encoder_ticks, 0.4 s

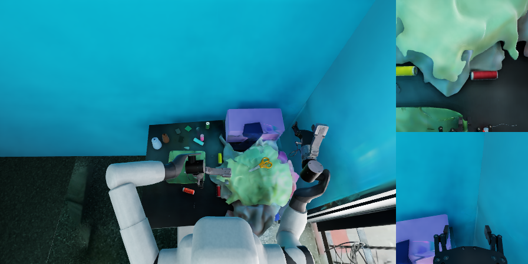R joints 12 18 24 -116 14 58 2, 531 -454 292, 93 -25 -26, -26 -96 0, 71. L joints -106 20 129 -101 -72 44 -23, 353 43 51, -1 -13 -99, -100 5 1, 9. Camera 75 50 1198, 45 0 -90, -4 -100 -2
2183,2248,2326,723,2207,2713,2074,71,843,2275,3511,898,1226,2552,1783,9

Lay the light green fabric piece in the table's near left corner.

2183,2248,2326,723,2207,2713,2074,71,759,2461,3497,846,1283,2413,1658,0
